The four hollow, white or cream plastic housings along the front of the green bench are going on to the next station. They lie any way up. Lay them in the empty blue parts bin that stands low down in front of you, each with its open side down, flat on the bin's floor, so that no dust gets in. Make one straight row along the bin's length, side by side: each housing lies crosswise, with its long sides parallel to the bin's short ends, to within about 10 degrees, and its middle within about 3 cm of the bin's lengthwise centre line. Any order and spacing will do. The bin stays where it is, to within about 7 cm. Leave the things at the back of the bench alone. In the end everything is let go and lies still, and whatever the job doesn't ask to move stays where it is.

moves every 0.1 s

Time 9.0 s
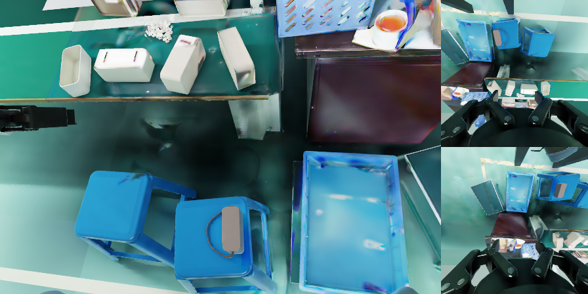C563 R597597299502588547400498507087 L417592315505587550400501508088

R495504504501500500500
R490507509502499500500
R475517520505498501500
R465523529507498501500
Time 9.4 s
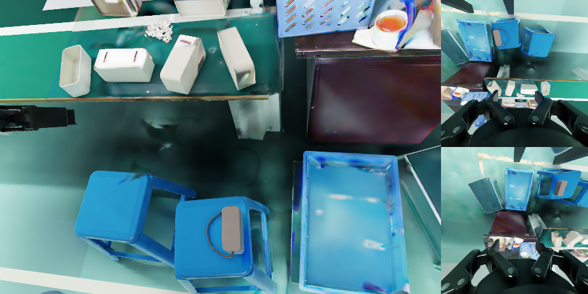C563 R592601304501586550400497506087 L417592315505587550400501508088

R452533539510497502500
R448536543511497502500
R445540544512496502500
R445539544512496502500
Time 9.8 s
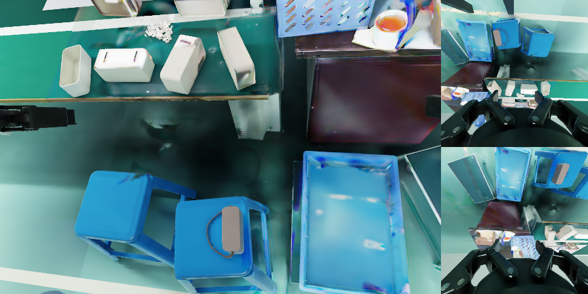C563 R573614319497578562400495501087 L417592315505587550400501508088

R446540544512496502500
R445540544512496502500
R446542543513496502500
R446542543513496502500
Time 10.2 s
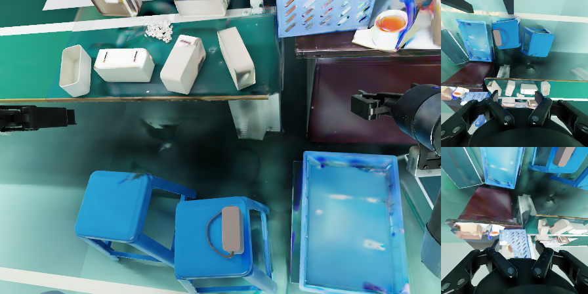C563 R553629335491567574400493495087 L417592315505587550400501508088

R446543542513496502500
R446543542513496502500
R446544541514496502500
R447544541514496503500
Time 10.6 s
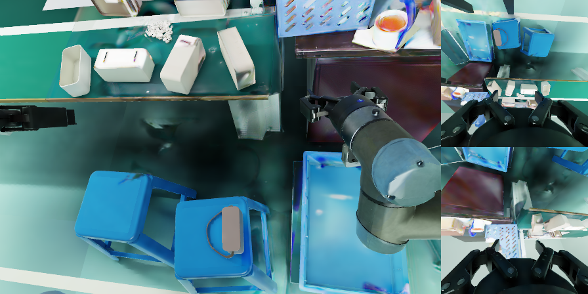C563 R533645351486552584401492488087 L417592315505587550400501508088

R447545541515495503500
R447546541515495502500
R448547539516495502500
R448547538516495502500
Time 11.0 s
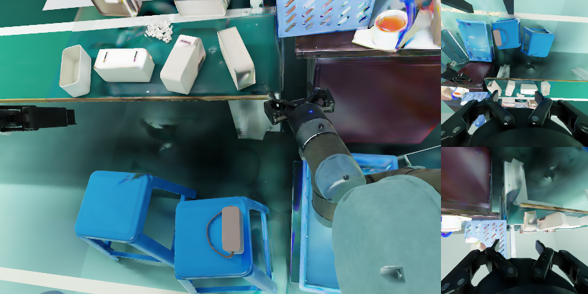C563 R514661366479534592402492480087 L417592315505587550400501508088

R449550537517495503500
R448551537518495503500
R454548532517495503500
R459543528515495502500
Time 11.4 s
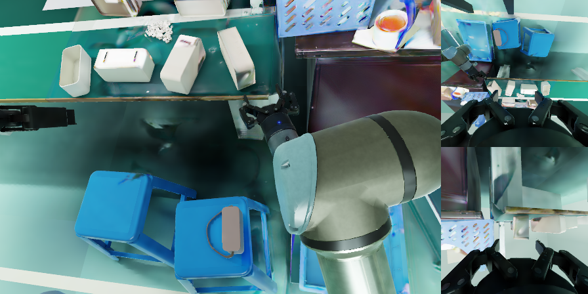C563 R496679379472512595404493473087 L417592315505587550400501508088

R472531519511496501500
R480522513507497501500
R492510505503499501500
R496504502
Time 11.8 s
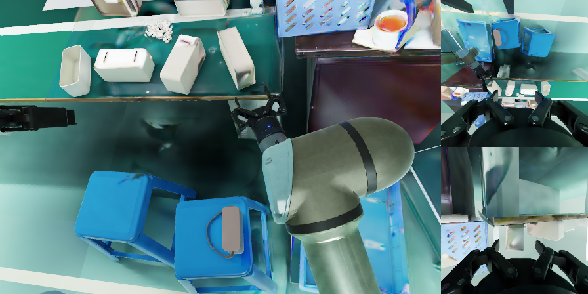C563 R489686384469504595405495469087 L417592315505587550400501508088

hold
hold
hold
R499501506
R498501512500498500500
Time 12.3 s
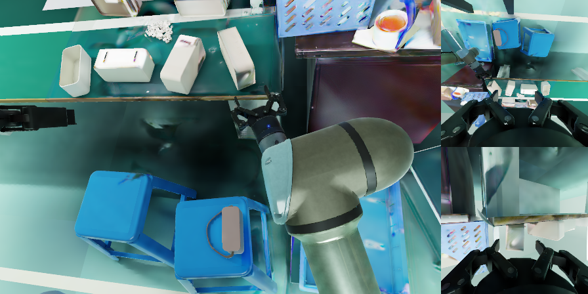C563 R489686385469504595405494469087 L417592315505587550400501508088

R496502523
R496502529500498500500
R494502527
R495502521
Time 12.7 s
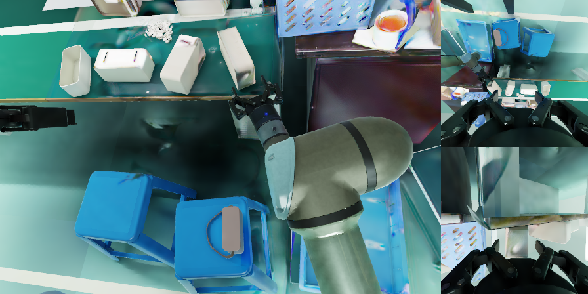C563 R487686394467503594406494467087 L417592315505587550400501508088

R495502517
R494502516
R495502513
R496502510
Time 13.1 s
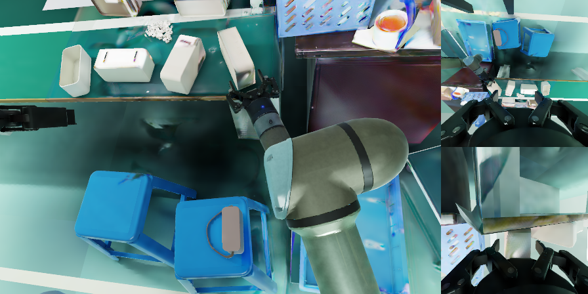C563 R485686399467503594406494467087 L417592315505587550400501508088

R498502505500500499460
R499502502500500499460
R500501500500499500460
R500501500500500500460
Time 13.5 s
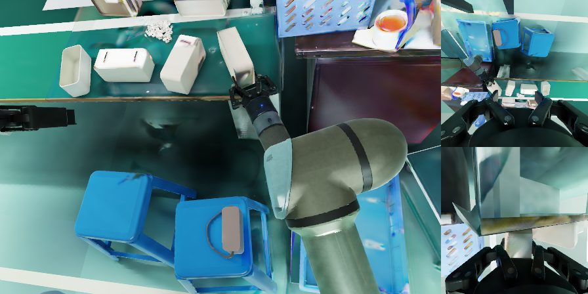C563 R485686400466503594406495467059 L417592315505587550400501508088

R500501500500500500460
R501501500500500500460
R500501500500499500460
hold
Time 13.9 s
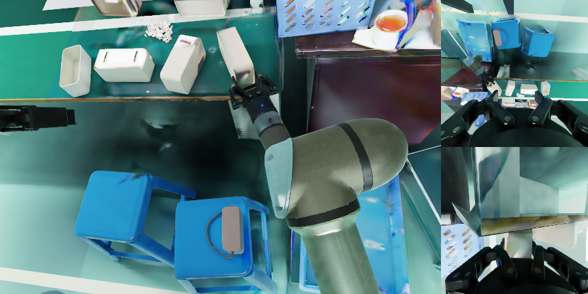C563 R485687400466503594406495466059 L417592315505587550400501508088

hold
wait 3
R500496500 L499502507
R500492500 L499503514498501500500
R504480495498500501490 L497509533496502501500
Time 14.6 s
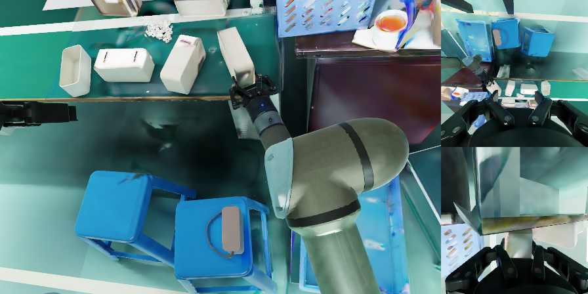C563 R485686400466504594406495466059 L416593318505587549400501509088

R507468490498499501490 L496512547494503502500
R518458476495498502490 L495520563493504502500
R526457466492498503490 L496523569492505502500
R537459454488497505490 L499529572491505502500
